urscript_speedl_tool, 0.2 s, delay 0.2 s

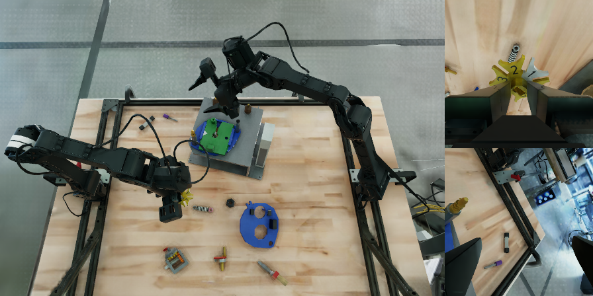R -75 765 528, -87 46 -19, -49 -74 46, 79. L -136 888 268, 36 93 1, -19 6 98, 17. Camera 1023, -1 90 43, 100 1 0

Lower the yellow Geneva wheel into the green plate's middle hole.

speedl(in_tool([-0.140, -0.197, -0.084, 0.50, 0.32, 0.47]), a=5) # right
rq_move(1) # right
speedl(in_tool([-0.235, 0.131, -0.023, -0.12, -0.15, -0.33]), a=5) # left
rq_move(255) # left
